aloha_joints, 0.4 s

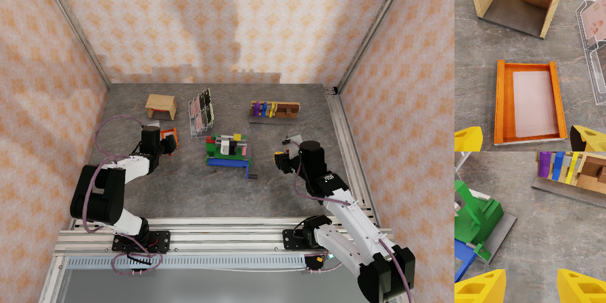R joints 18 47 32 -20 -2 0, 272 -207 172, 76 29 -58, 34 -94 -1, 38. L joints -5 87 35 12 -6 -18, 387 264 77, 77 0 -64, 13 -98 16, 64. Camera -164 10 953, 49 -1 -87, -1 -100 1
[-0.085, 1.516, 0.617, 0.209, -0.113, -0.311, 0.69, 0.321, 0.826, 0.557, -0.348, -0.028, 0.000, 0.41]

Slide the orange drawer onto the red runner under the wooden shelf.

[-0.290, 1.486, 0.487, 0.437, -0.480, -0.304, 1.00, 0.321, 0.826, 0.557, -0.348, -0.028, 0.000, 0.40]
